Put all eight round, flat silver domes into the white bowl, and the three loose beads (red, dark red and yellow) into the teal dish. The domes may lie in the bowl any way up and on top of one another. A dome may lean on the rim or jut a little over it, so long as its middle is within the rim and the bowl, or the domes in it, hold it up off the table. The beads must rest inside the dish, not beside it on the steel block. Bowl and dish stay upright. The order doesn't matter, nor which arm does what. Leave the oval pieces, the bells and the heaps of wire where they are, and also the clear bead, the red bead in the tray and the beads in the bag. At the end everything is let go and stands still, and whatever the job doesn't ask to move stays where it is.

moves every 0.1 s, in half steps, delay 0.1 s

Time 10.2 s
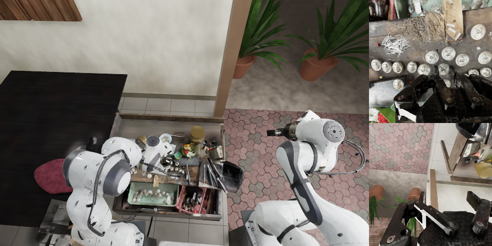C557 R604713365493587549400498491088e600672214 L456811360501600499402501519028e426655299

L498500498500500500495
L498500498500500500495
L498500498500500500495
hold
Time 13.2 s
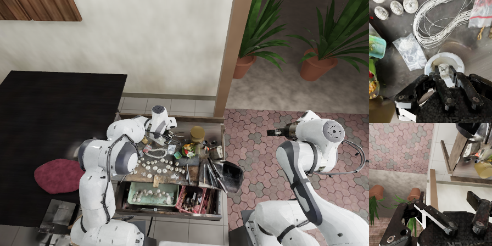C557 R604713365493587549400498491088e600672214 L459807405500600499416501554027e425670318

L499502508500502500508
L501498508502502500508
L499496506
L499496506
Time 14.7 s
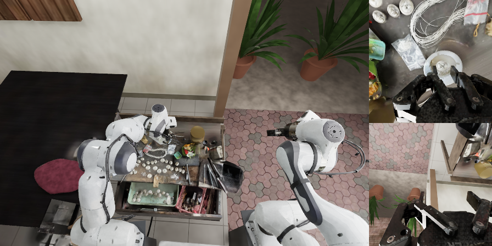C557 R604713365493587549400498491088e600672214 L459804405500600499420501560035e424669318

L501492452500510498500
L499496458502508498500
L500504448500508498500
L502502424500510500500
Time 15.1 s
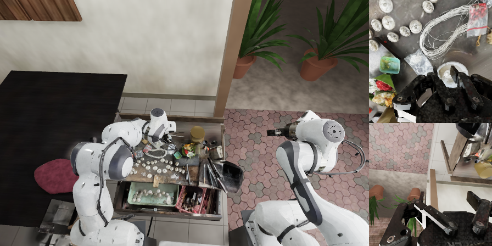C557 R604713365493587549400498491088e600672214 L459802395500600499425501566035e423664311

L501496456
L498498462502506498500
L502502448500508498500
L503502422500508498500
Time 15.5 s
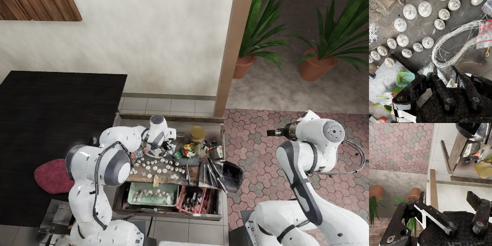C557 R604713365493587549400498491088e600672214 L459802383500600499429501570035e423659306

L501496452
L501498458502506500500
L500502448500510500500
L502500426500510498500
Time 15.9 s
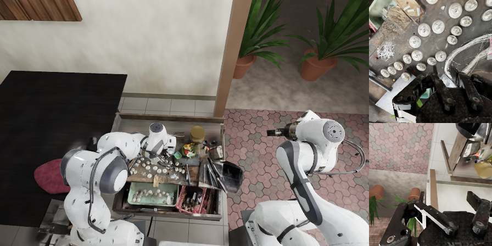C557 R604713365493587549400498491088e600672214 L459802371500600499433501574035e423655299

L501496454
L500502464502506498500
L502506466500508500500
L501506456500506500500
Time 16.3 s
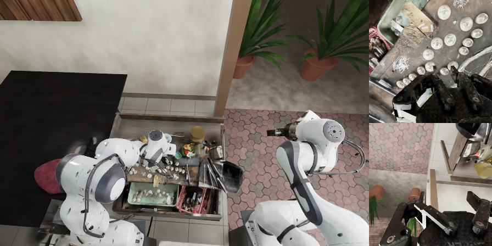C557 R604713365493587549400498491088e600672214 L459803361500600499437501577035e423652293

L502500468502504500500
L502502478502504498500
L502510484500506498500
L499512492
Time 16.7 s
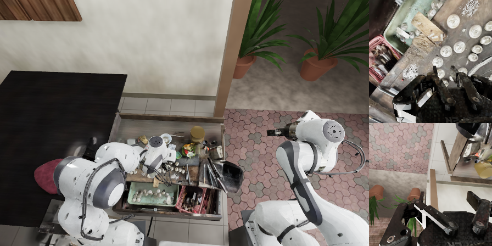C557 R604713365493587549400498491088e600672214 L460803354500600499440501580035e423651290

L500512496500504500500
L502514496500506500500
L503516494
L500516496502504498500
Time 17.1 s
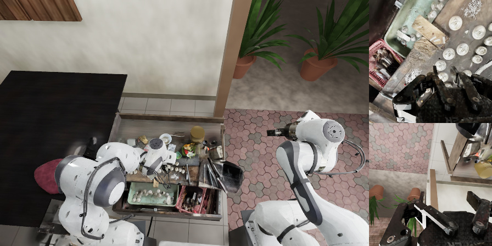C557 R604713365493587549400498491088e600672214 L459806352500600498443501582035e424651291

L500510498
L500504500
hold
hold
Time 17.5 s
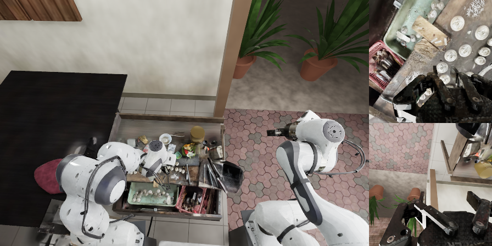C557 R604713365493587549400498491088e600672214 L459807352500600499444501583035e424652293

hold
hold
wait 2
L502508500
L502514500
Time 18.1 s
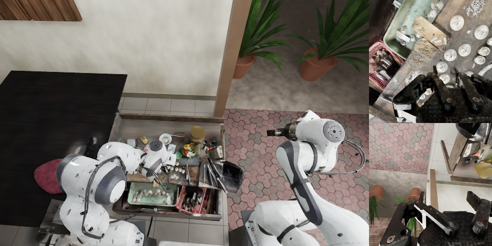C557 R604713365493587549400498491088e600672214 L460807352500600500444501583035e424652293

L502518502
L500510502
L500506502
L500508500
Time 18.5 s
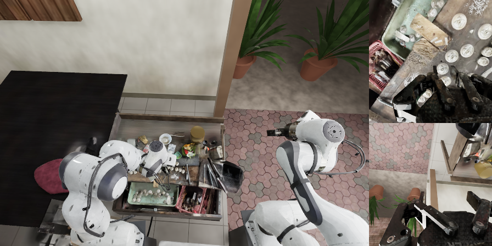C557 R604713365493587549400498491088e600672214 L460810352500600499444501583035e424653296

L500508500
L500506502
L500502502
hold
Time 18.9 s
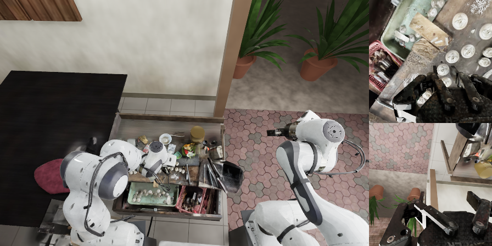C557 R604713365493587549400498491088e600672214 L460811352500600499444501583035e425654297

hold
hold
L500502500500500500496
hold
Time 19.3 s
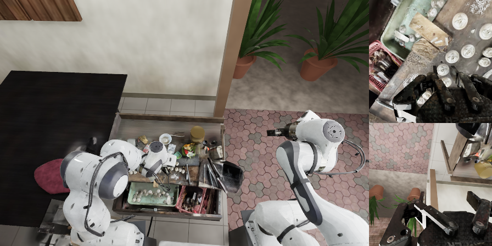C557 R604713365493587549400498491088e600672214 L460811352500600499444501583035e425654297

hold
hold
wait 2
L500504500500500500492
L500502500500500500492
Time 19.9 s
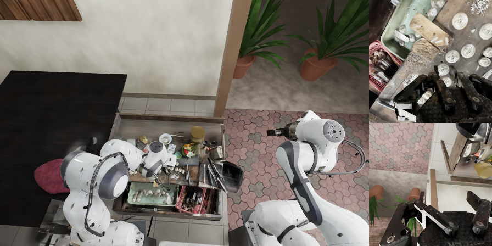C557 R604713365493587549400498491088e600672214 L460811352500600500444501583030e425654297

L500500498498500500493
L500500500500500500495
L500500500500500500495
L500500500500500500495
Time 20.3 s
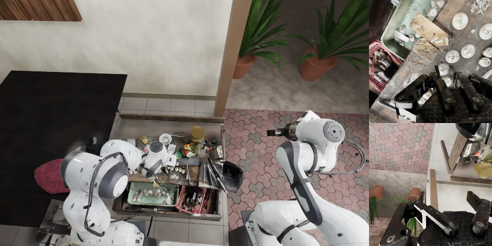C557 R604713365493587549400498491088e600672214 L460811352500600499444501583027e424654296

hold
L500486500
L500472500
L497452524500504500490
L495442546500508500490
L495464566498506500490
L497488566498504500490
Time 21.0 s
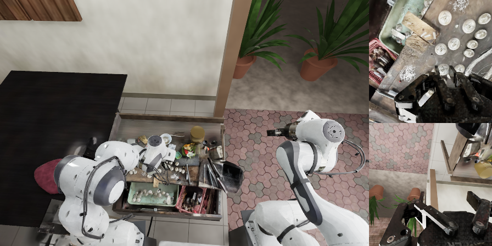C557 R604713365493587549400498491088e600672214 L459803359500600500447500584027e423652293

L498504568498506500490
L497500544
L497494544498504502490
L500494552500506502490
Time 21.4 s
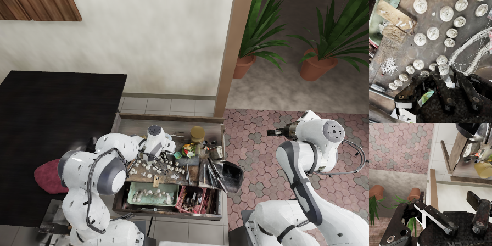C557 R604713365493587549400498491088e600672214 L458803371501600499449501586027e422655300

L498498574
L497500546
L500496540498504500490
L498492552500506500490
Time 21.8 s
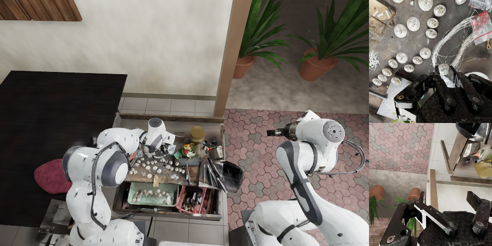C557 R604713365493587549400498491088e600672214 L457803382500600499451500587027e421659306

L496496574500506500490
L499500546
L502498532498504500490
L502494532
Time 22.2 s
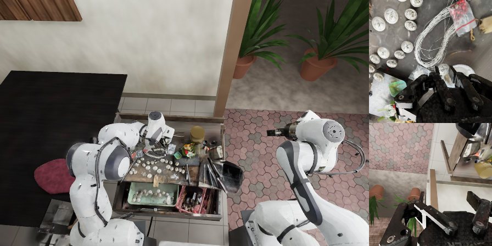C557 R604713365493587549400498491088e600672214 L456803394500600500454500589027e421663312

L499496542498504500490
L500500534
L501496524
L503494512
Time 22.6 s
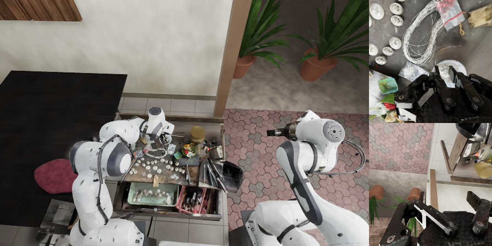C557 R604713365493587549400498491088e600672214 L455803401500600499456501590027e421666315

L503500508500504500490
L503504508
L503504512500504500490
L503504512
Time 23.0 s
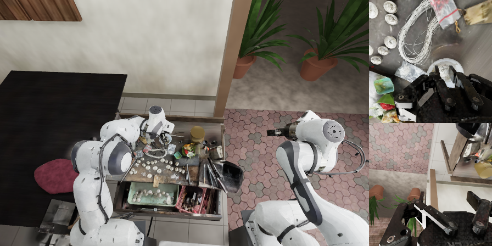C557 R604713365493587549400498491088e600672214 L455804403500600499457501590027e421668317

L503502510500504500490
L503500506500504500514
L502500502500502500508
L502498498500500500508
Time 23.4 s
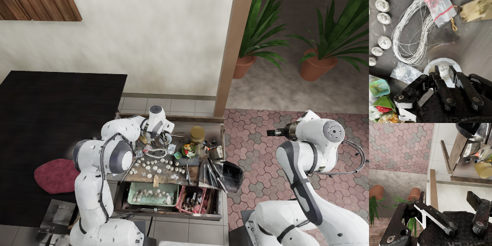C557 R604713365493587549400498491088e600672214 L455806405500600499459501591031e421670318

L504496500
L504494500
L504494500
L504494498
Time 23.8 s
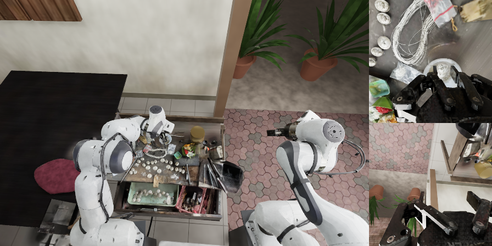C557 R604713365493587549400498491088e600672214 L455806405500600499459500591035e421670319

L504494498
L502496498
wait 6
L501490492500504500500
L502480486500508498500
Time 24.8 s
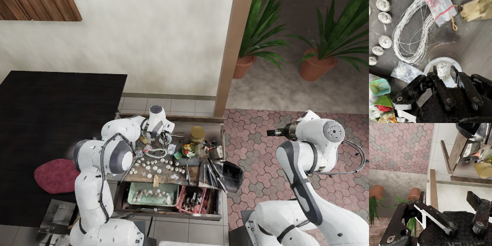C557 R604713365493587549400498491088e600672214 L456805405500600499460500591035e421669318

L507480458498508498500
L511488437498506500500
L512498449
L511498453502504500500
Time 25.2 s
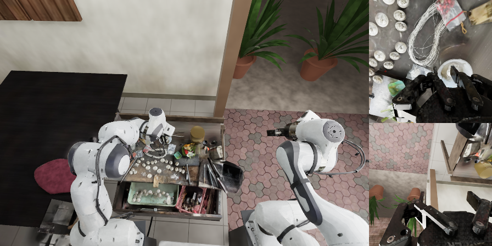C557 R604713365493587549400498491088e600672214 L457802396500600498464502593035e421664313

L508500447
L512500427502504498500
L511498453
L509500455502504500500
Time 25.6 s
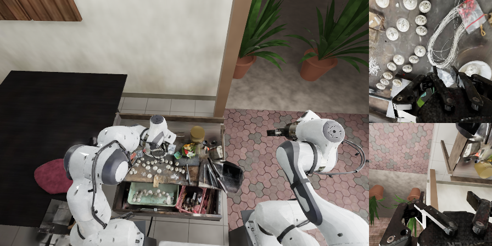C557 R604713365493587549400498491088e600672214 L459802384500600499467501594035e421659306

L512502447500504500500
L516500427500506500500
L510496451
L508500461
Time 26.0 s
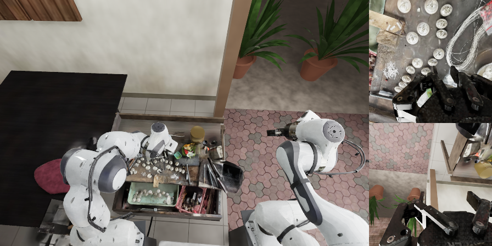C557 R604713365493587549400498491088e600672214 L461802372500600498470502596035e422656301

L508504463502502498500
L511502455502504498500
L508498465
L507500475500502500500
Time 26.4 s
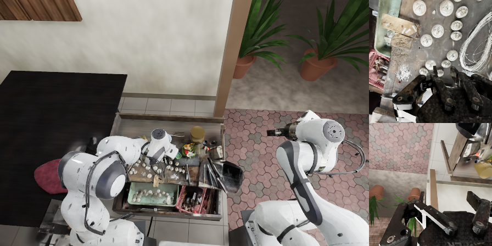C557 R604713365493587549400498491088e600672214 L463802364500600499472501596035e423654296

L505502489
L505506491
L503508492500502500500
L503510488
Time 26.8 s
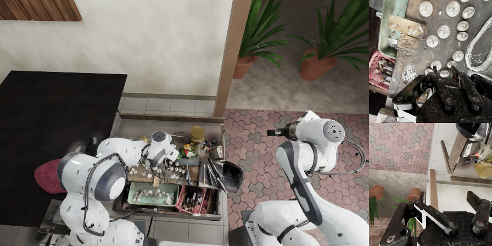C557 R604713365493587549400498491088e600672214 L463803361500600498473502596035e423653295

L505510492502504500500
L505512492
L505514492
L502510496500502498500
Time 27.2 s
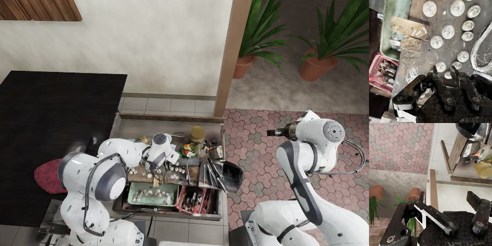C557 R604713365493587549400498491088e600672214 L464805358500600499475501597035e424653295

L502504500
hold
L504502500
L504502502
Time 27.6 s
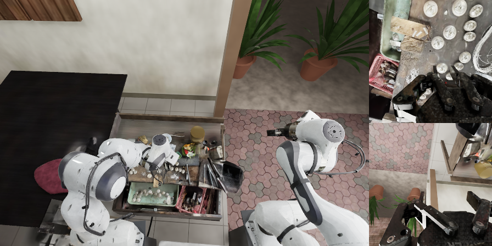C557 R604713365493587549400498491088e600672214 L464806358500600499476501597035e424653296

hold
hold
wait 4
L500508500
L500516500
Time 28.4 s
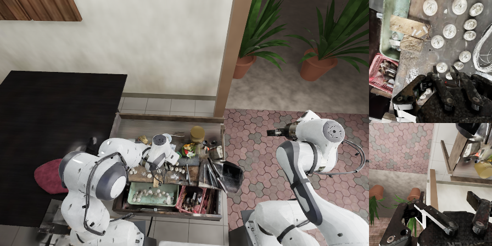C557 R604713365493587549400498491088e600672214 L464806358501600499476501597035e424654296

L500518500
L500514502500498502500
L500508502
L500506502
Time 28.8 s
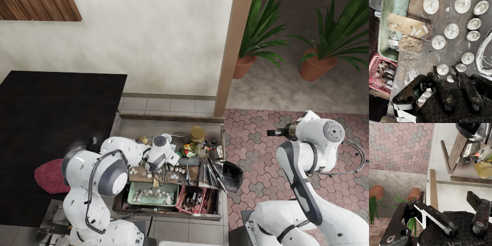C557 R604713365493587549400498491088e600672214 L464809358500600499476501597035e424655299

L498508500
L498508500
L500506500
hold
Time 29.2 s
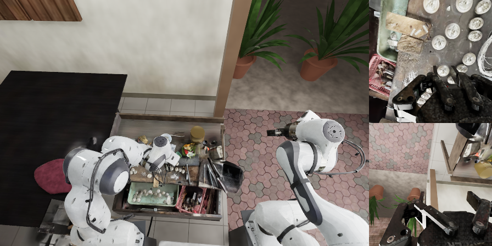C557 R604713365493587549400498491088e600672214 L464811358500600498475502597035e424656300

L500502502
hold
hold
hold
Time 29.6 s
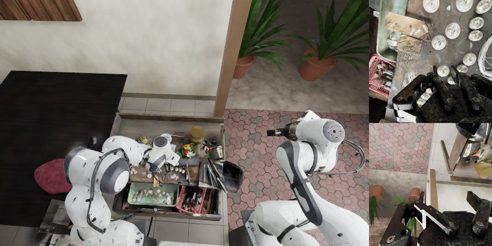C557 R604713365493587549400498491088e600672214 L464811358500600498475502597035e425656301

L500500500502500500496
hold
L500502498
hold
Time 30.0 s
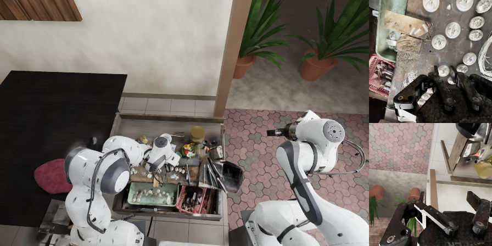C557 R604713365493587549400498491088e600672214 L464811358500600499475501597030e425656301

hold
hold
L500500500500500500492
L500500500500502500492
L500500500500502500494
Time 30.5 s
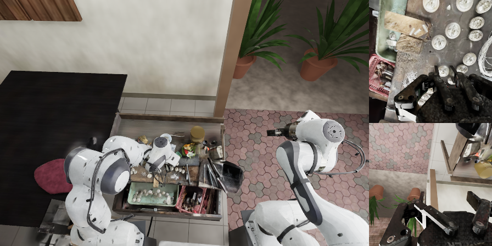C557 R604713365493587549400498491088e600672214 L464811358500600499476501597028e425656301

L500500500500500500495
L500500500500500500495
L500500500500500500495
L500496500
L500492500
L500480500
L498470500
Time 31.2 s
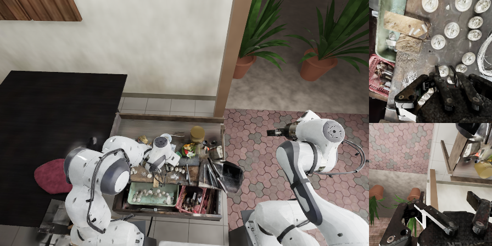C557 R604713365493587549400498491088e600672214 L464810358500600500476500597027e425656300

L495458524498486500490
L495454546498474500490
L495470566498474500490
L497492566498478500490
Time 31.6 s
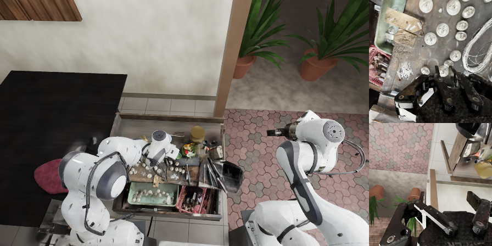C557 R604713365493587549400498491088e600672214 L464802365500600500464501593027e423654297

L496506568498480500490
L496506570498480500490
L496498570500480502490
L496498568500480502490
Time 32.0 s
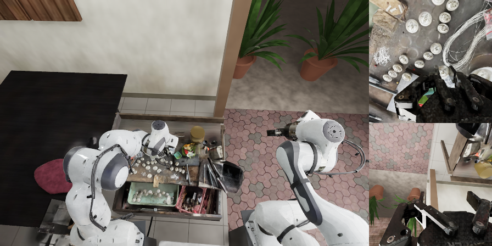C557 R604713365493587549400498491088e600672214 L462802381501600499448501586027e423659305

L496502570500480502490
L496502572498480500490
L496500568498480500490
L500500540498488500490
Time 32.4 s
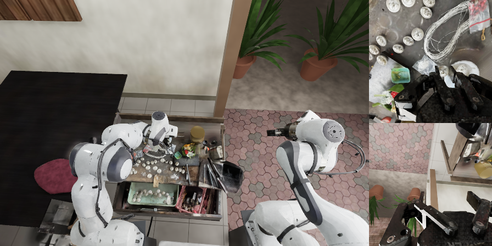C557 R604713365493587549400498491088e600672214 L461802394501600499437501578027e424663311

L501502530500490502490
L500502532500486502490
L498502540500486500490
L498504532498490500490
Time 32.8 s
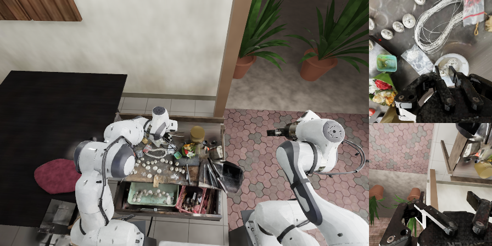C557 R604713365493587549400498491088e600672214 L461802402500600500430500571027e424667315

L500502522498492500490
L501500512
L501504508500492500490
L501510506500486500490
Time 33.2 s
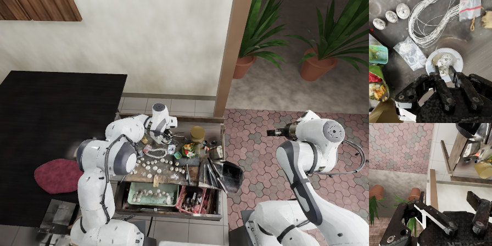C557 R604713365493587549400498491088e600672214 L460803406500600499426501567027e425669318

L503512510500486500490
L503512512500488500490
L501508512500488500490
L501506506500494500514
